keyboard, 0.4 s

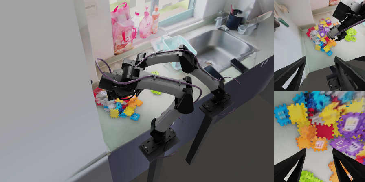R -12 1034 873, -20 96 -18, -73 -2 68, 67. L -78 796 674, -19 79 58, 95 0 31, 72. Camera 1093, 1 76 65, 100 -1 0

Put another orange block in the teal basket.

R> f2
